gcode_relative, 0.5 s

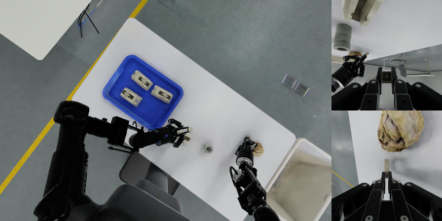R 446 -278 44, 67 -3 -74, -74 5 -67, 8. L 309 32 148, 57 -59 -57, 71 70 -1, 17. Camera 306 148 1003, 3 2 -100, 56 -83 0

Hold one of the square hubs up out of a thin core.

T1 G91 G1 X-0.8 Y-0.5 Z-1.1 A-0.3 B0.0 C0.4 S0.0
T2 G91 G1 X0.0 Y0.0 Z0.0 A0.0 B0.0 C0.0 S11.1
